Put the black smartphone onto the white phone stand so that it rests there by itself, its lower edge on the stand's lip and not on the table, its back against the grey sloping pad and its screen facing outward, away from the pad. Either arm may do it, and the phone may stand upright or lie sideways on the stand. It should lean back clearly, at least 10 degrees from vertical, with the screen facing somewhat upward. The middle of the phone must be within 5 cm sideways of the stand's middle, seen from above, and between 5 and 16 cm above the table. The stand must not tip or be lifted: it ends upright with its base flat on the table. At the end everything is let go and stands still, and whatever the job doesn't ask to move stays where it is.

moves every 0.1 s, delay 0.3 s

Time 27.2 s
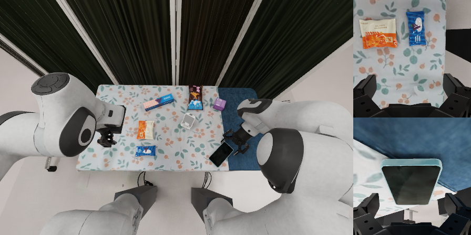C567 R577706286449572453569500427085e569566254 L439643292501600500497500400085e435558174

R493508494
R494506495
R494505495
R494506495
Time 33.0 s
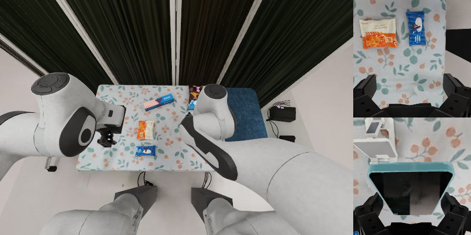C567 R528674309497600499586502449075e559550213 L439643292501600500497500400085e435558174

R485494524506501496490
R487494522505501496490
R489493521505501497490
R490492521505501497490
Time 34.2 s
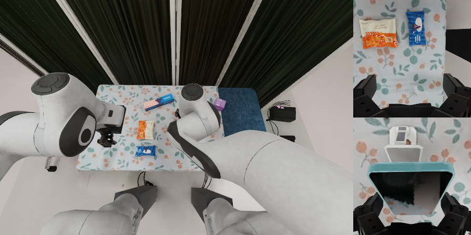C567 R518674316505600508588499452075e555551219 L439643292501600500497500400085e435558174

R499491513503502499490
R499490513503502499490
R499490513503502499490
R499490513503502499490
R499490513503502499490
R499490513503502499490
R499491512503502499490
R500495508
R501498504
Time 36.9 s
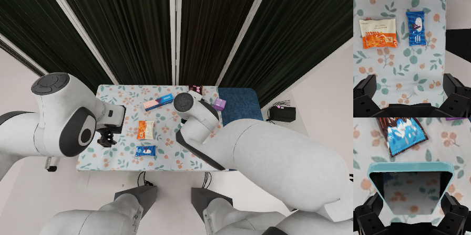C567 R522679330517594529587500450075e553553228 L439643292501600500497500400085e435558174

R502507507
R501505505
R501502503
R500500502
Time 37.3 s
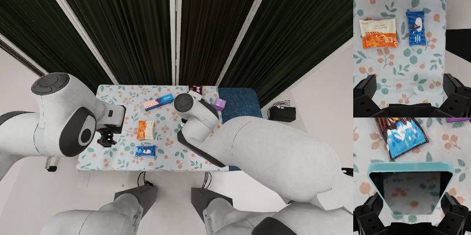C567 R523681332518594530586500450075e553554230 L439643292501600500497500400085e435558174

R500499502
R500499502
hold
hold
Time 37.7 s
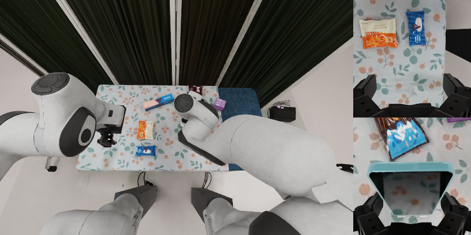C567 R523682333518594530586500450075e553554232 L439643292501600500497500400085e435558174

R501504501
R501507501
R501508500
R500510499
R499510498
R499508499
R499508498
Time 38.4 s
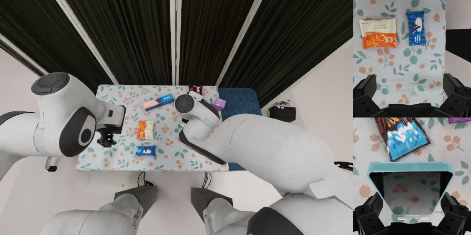C567 R524684334517593531586501450075e553554233 L439643292501600500497500400085e435558174

R499508498
R499506498
R499504498
R499502499
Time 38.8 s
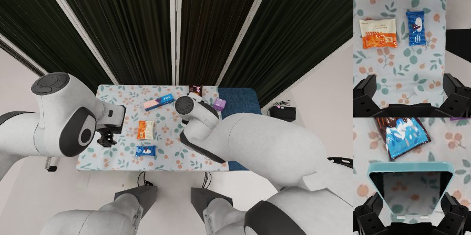C567 R523686333517594531586501450075e552555235 L439643292501600500497500400085e435558174

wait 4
R499501498
R499501498
R499501498
R499501498
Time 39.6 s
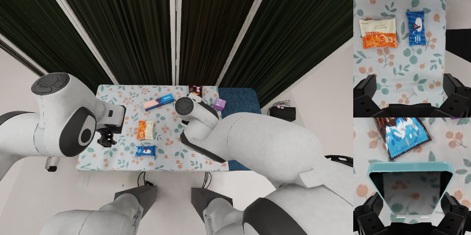C567 R523687333517594531586501450075e552555235 L439643292501600500497500400085e435558174

R499501498
R499501498
R499501498
R500501498500500500514
R500501498500500500510
R500501498500500500510
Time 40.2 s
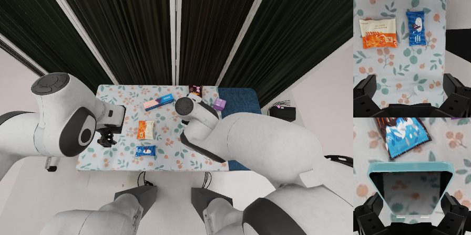C567 R523687333517593531586501450075e552555235 L439643292501600500497500400085e435558174

R500501498500500500509
R501502498
R502502498
R502502498
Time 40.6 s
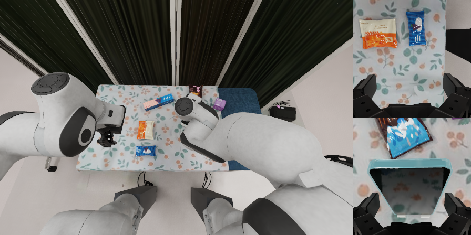C567 R523687333517593532587502450085e552555235 L439643292501600500497500400085e435558174

R502502498
R502502498
R502502498
R502501498
R500492496
R498482494
R496467490
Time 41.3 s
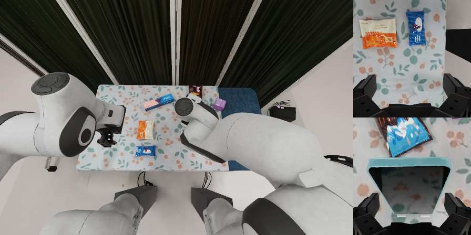C567 R523687333517593532587501450085e552555235 L439643292501600500497500400085e435558174

R495453487
R496443484
R497438482
R500453483
R502470484
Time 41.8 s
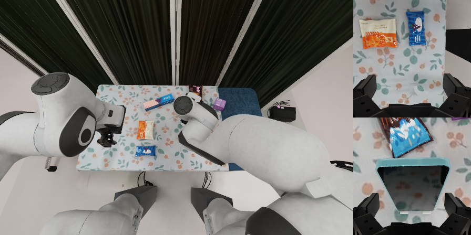C567 R521682333517593532586502449085e552554232 L439643292501600500497500400085e435558174

R503486485
R503495487497499500500
R502497491
R501496493
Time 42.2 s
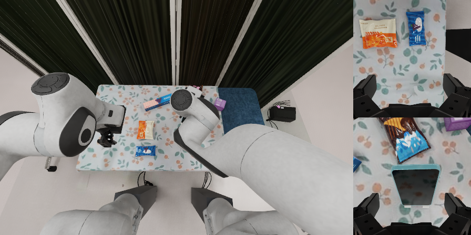C567 R520669331517593533586502449085e555551222 L439643292501600500497500400085e435558174

R500495495
R500494495
R500494496
R500494496
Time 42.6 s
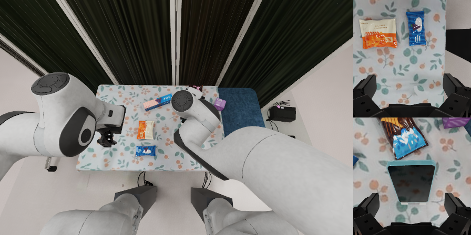C567 R521670330517593532586501450085e555551221 L439643292501600500497500400085e435558174

R500494496
R500494496
R500494496
R501494496
R501495497
R502497498
R502499498
R502500499
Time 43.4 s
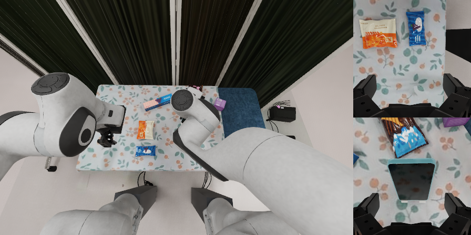C567 R520669329517593531587501450085e555551220 L439643292501600500497500400085e435558174

R502501499
R502500499
R502500499
R502500499
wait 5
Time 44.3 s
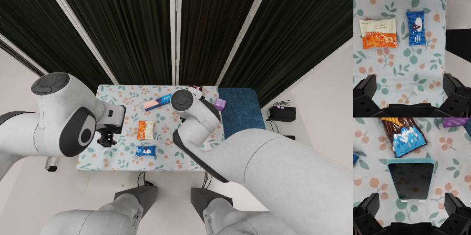C567 R520668329517593531587501450085e555551219 L439643292501600500497500400085e435558174

hold
hold
hold
hold
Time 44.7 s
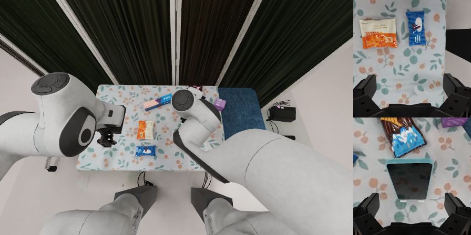C567 R521668328517593531587501450085e555551219 L439643292501600500497500400085e435558174

hold
hold
hold
hold
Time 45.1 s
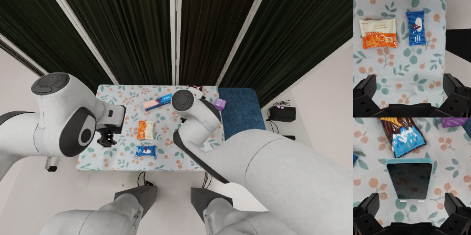C567 R521668328517593531587501450085e555551219 L439643292501600500497500400085e435558174

hold
hold
hold
hold
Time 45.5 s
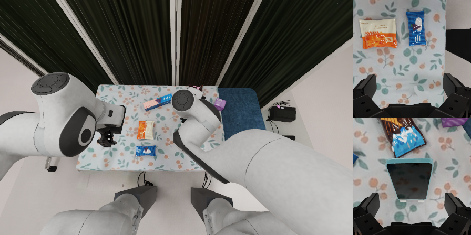C567 R521668328517593531587501450085e555551219 L439643292501600500497500400085e435558174

hold
hold
hold
hold
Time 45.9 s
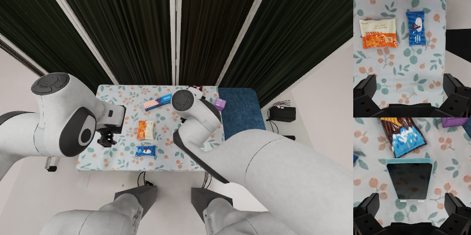C567 R521668328517593531587501450085e555551219 L439643292501600500497500400085e435558174

done
